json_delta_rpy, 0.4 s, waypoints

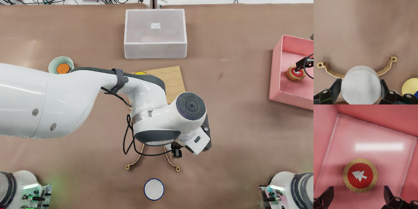R 507 -690 81, 12 1 -99, 6 -100 0, 84. L 167 -76 110, -2 2 -100, -100 -2 2, 66. Camera 19 -15 867, 37 1 -93, 0 -100 0

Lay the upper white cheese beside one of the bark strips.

{"right": {"position": {"x": -0.2, "y": 0.0, "z": 0.0}, "rotation": {"roll": 0.0, "pitch": 0.1, "yaw": 0.0}, "grip": 1.00}, "left": {"position": {"x": 10.0, "y": -14.7, "z": -63.3}, "rotation": {"roll": -0.1, "pitch": -1.2, "yaw": -1.1}}}
